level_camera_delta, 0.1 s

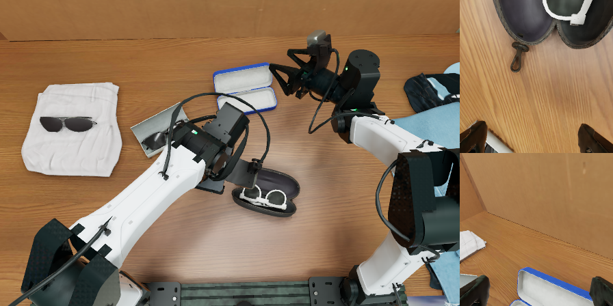R 124 590 453, -76 14 64, 65 23 72, 68. L -31 686 218, 6 98 18, -24 19 -95, 61. Camera 801, 0 94 35, 100 0 0

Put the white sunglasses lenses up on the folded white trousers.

R500500500500500500501 L578501471494502494501
